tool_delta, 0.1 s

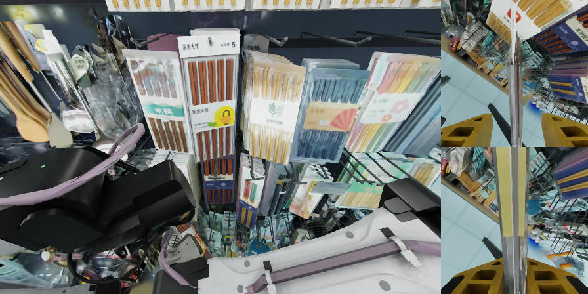R -19 441 121, 7 84 53, 74 -40 53, 9. L -126 346 202, 4 84 53, 75 -38 54, 38. Camera 1365, -1 61 79, 100 1 0

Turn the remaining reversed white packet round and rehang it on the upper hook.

R500500500500500500491 L502500519500500502493
